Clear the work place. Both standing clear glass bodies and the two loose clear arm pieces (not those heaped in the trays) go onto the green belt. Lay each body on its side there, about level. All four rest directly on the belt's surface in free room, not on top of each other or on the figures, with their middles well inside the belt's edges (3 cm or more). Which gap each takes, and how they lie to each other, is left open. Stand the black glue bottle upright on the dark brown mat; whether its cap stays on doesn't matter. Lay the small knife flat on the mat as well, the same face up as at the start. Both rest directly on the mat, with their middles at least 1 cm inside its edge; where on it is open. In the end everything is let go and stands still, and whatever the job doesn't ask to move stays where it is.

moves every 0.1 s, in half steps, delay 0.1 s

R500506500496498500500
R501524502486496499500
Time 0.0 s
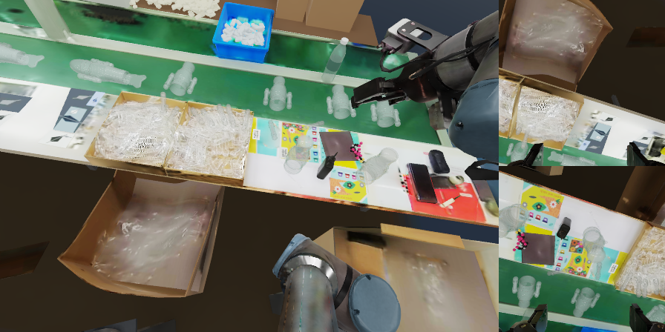C560 R573584342490588547402498482087 L394581305491587548402501480088

R502550503469490495500
R500578504450482490500
R499608505431474480500
R493630509414462472500
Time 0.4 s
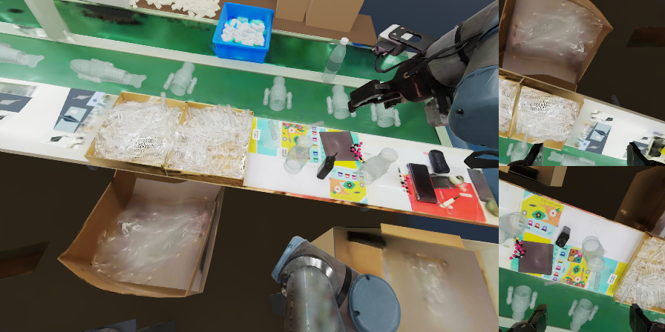C560 R573588342490591539402498480087 L394581305491587548402501480088

R488646512402452460500
R483652519395440448500
R475652529394428434500
R465646544396418426500
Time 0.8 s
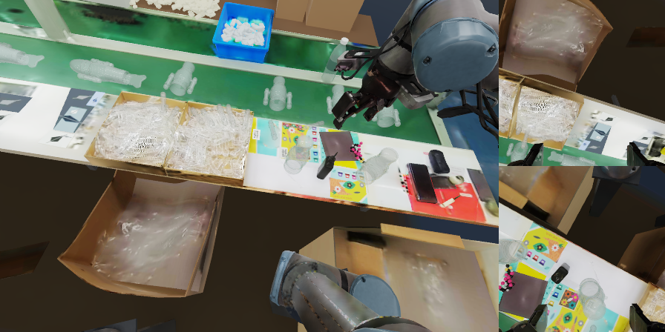C560 R573604343498600502406499465087 L394581305491587548402501480088

R451636559404410419500
R438626571413406419500
R425614581426406421500
R419600582438412430500
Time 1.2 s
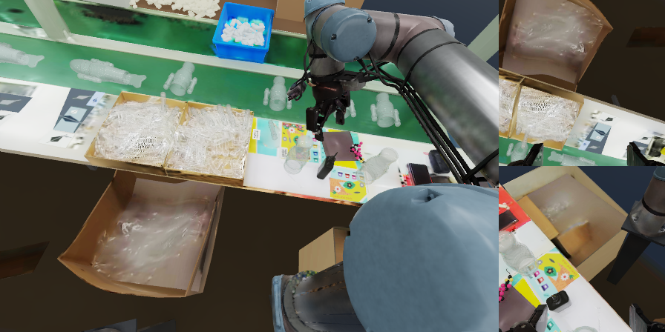C560 R568623349539585464428504431087 L394581305491587548402501480088

R419584575451422440500
R433562560466442457500
R452540540478460471500
R470524524488478484500
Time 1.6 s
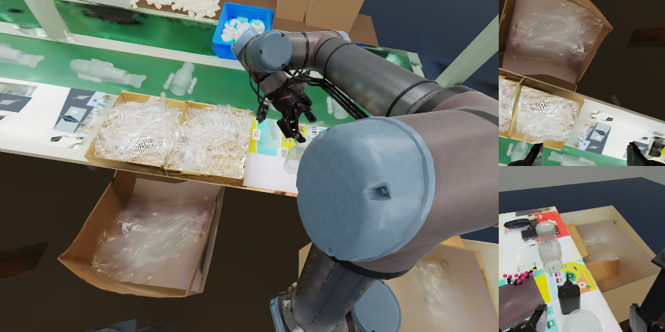C560 R559634358570563465455501411087 L394581305491587548402501480088

R484512512495488491500
R492506507498494497500
R498502504
hold
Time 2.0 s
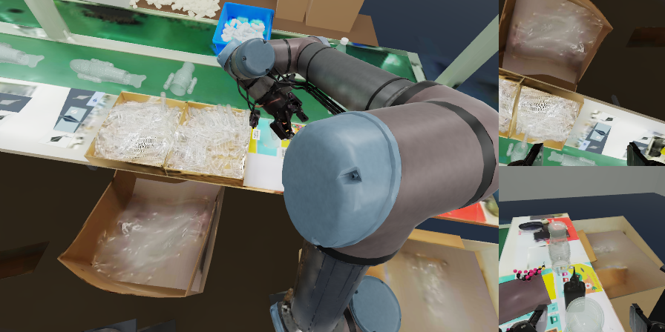C560 R556636360575558468461500408087 L394581305491587548402501480088

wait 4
R502512499
R503524498
R506534499
R510544497
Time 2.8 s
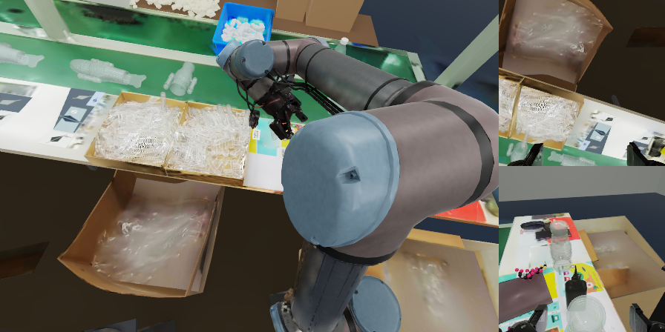C560 R556637360576558469462500407087 L394581305491587548402501480088

R510546497
R511548496
R511548496
R513548495
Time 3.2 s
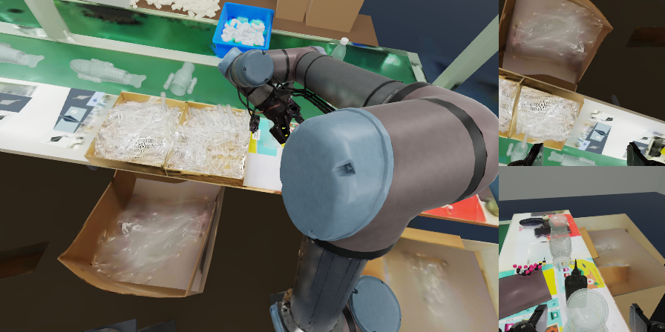C560 R557642360575558469462500407087 L394581305491587548402501480088

R515548494
R517548493
R520546491
R520546491
